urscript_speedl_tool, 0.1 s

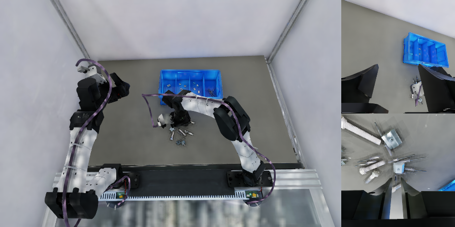R 38 931 439, -7 100 -3, -31 1 95, 17. L -250 651 480, 13 37 92, 92 -39 3, 84. Camera 952, -4 88 47, 100 4 0

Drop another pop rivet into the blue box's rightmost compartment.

speedl(in_tool([0.000, 0.000, 0.000, 0.00, 0.00, 0.00]), a=5) # right
rq_move(202) # right
speedl(in_tool([0.000, 0.000, 0.000, 0.00, 0.00, 0.00]), a=5) # left
rq_move(0) # left
